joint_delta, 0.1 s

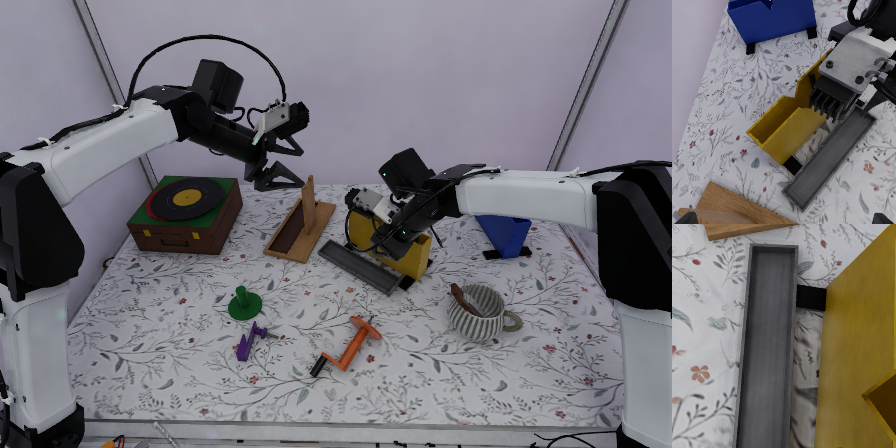R joints 40 115 92 -34 1 -20, 397 -74 114, 40 34 -85, 82 -54 17, 44. L joints -25 114 115 -47 39 52, 430 90 280, 22 -79 -57, -96 -9 -26, 77. Camera -166 -6 654, 76 3 -65, 3 -100 -2

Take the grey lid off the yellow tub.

R519595577482524554514 L500500500500500500499
